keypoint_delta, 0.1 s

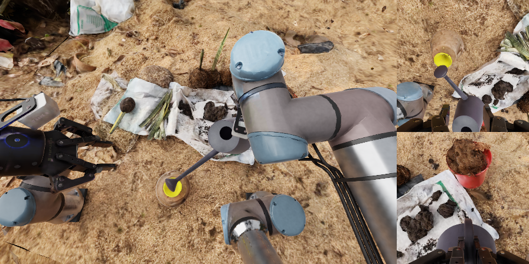R 160 465 250, 25 95 19, 64 -1 -77, 14. L -210 347 87, 53 83 16, -28 0 96, 48. Camera 788, -1 93 38, 100 1 0

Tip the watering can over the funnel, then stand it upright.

R462458467544477522526478544 L500500500501500496499500504
